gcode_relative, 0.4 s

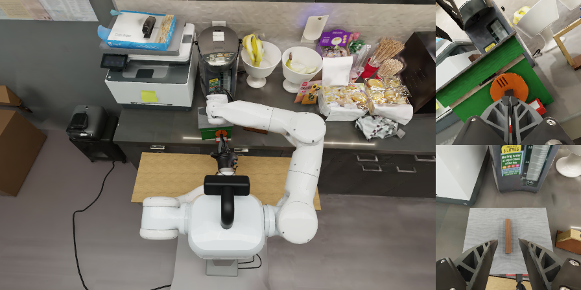R 522 53 199, 58 7 -82, 11 -99 0, 25. L 442 19 59, 99 11 0, 9 -81 -58, 0. Camera -162 16 1101, 49 2 -87, 3 -100 -1

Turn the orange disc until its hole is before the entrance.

T1 G91 G1 X0.0 Y0.0 Z0.0 A0.0 B0.0 C0.0 S25.7
T2 G91 G1 X4.9 Y0.6 Z0.2
